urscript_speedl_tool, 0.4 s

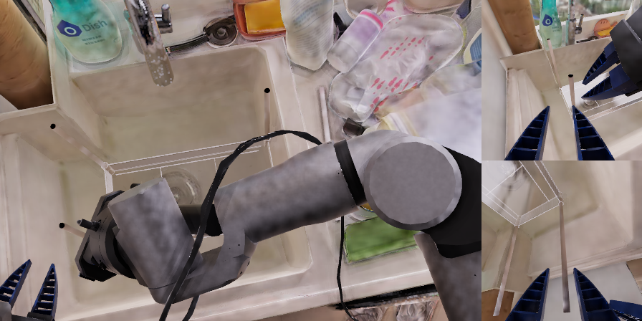R -227 818 116, -48 87 15, -33 -2 -94, 33. L -286 790 54, 15 42 89, 99 -1 -16, 31. Camera 910, 0 96 27, 100 0 0

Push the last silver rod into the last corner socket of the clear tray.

speedl(in_tool([0.100, -0.072, -0.060, 0.04, 0.14, 0.31]), a=5) # right
rq_move(171) # right
speedl(in_tool([0.000, 0.000, 0.000, 0.00, 0.00, 0.00]), a=5) # left
rq_move(178) # left
